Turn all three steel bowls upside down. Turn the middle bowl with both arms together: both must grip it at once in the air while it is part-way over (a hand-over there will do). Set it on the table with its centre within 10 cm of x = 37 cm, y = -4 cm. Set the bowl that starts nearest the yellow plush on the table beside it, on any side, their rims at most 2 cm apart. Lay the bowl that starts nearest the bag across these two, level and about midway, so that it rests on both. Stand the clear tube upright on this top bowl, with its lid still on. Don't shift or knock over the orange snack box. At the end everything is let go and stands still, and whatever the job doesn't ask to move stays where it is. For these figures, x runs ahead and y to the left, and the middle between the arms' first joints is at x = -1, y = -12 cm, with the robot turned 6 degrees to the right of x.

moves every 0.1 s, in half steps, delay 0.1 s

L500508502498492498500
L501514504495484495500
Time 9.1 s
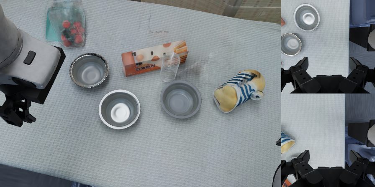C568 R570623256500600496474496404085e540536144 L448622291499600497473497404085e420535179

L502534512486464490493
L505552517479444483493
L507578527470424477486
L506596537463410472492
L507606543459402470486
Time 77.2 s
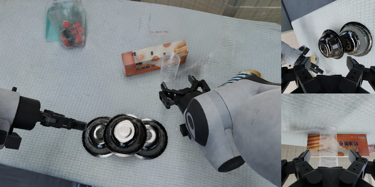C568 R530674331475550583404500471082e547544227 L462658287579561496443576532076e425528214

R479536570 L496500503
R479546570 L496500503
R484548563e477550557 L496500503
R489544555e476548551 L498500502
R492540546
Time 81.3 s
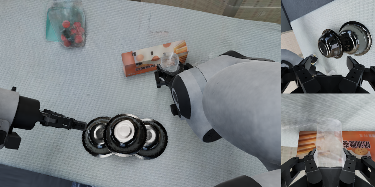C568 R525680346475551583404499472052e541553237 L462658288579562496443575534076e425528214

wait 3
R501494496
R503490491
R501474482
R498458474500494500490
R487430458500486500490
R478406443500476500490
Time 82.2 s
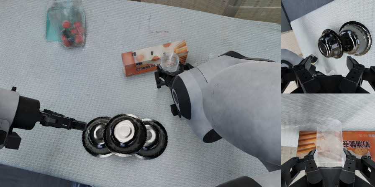C568 R525679346475551582404500471052e542552236 L462658288579562496443575534076e425528214

R464384429500468502490
R458372418500464502490e513412386
R454376406500460500490e514416380
R450386397498458498490
R442408384498452498490
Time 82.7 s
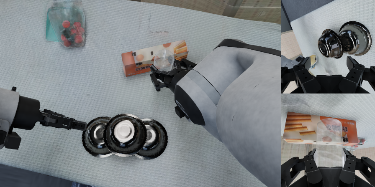C568 R517663337457550575413500451052e543542224 L462658288579562496443575534076e425528214

R436426375498448500490
R433442369500446502490
R437454365500444502490
R439458364500444500490
R441456366500444500490
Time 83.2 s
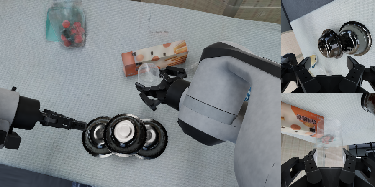C568 R503653316432550553438499422052e544534209 L462658288579562496443575534076e425528214

R442458370500448500490
R442462372502452500490
R448478381502464500490
R453490388502472498490
R467506410502482498490
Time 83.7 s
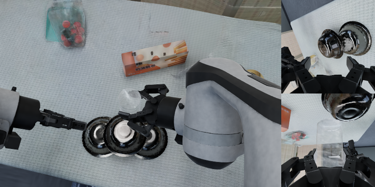C568 R491650298420549533461498408052e545531201 L462658288579562496443575534076e425528214

R478514429503488495490
R492516455506494497490
R500514474506498497490
R504506487506500499490
R503504493
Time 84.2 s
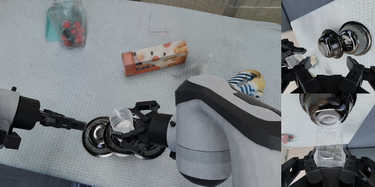C568 R487654288418551527467497406052e544530199 L462658288579562496443575534076e425528214

hold
hold
hold
hold
hold
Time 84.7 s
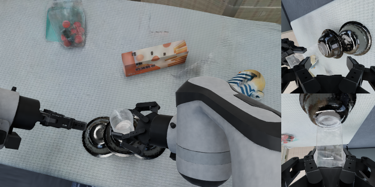C568 R487654288418550528467499406052e544530199 L462658288579561496443575533076e425528214

hold
hold
hold
R502496502
R502496502
